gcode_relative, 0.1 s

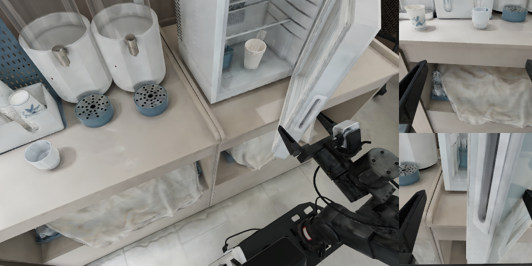R 220 -334 207, 100 -4 2, -4 -100 0, 101. L 118 330 121, 100 2 2, 2 -100 1, 101. Camera 59 33 666, 47 -26 -84, -49 -87 0

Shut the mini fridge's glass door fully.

T1 G91 G1 X12.0 Y9.1 Z-0.3 A0.0 B0.1 C1.2 S101.2
